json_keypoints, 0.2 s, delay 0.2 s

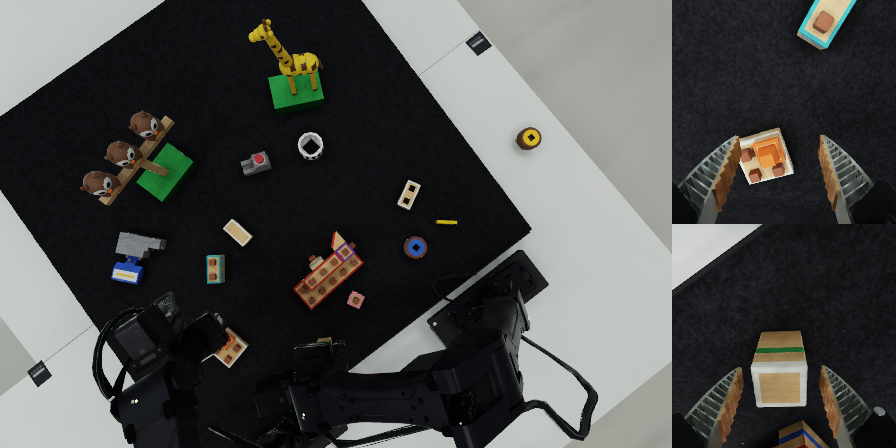R 117 103 51, -2 -3 -100, 47 88 -4, 52. L 304 259 122, 17 2 -99, -3 -100 -2, 51. Camera 294 -49 833, 5 -3 -100, -57 -82 0
{"right": {"points": [119.8, 106.9, 170.6, 100.2, 71.4, 52.1, 134.2, 134.8, 49.3]}, "left": {"points": [284.1, 256.5, 240.7, 303.3, 223.1, 121.6, 305.4, 294.3, 123.3]}}

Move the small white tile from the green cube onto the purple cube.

{"right": {"points": [119.2, 106.1, 171.2, 110.0, 89.0, 51.7, 124.7, 117.0, 50.8]}, "left": {"points": [283.7, 256.3, 240.6, 303.1, 222.6, 121.5, 305.2, 294.6, 123.2]}}
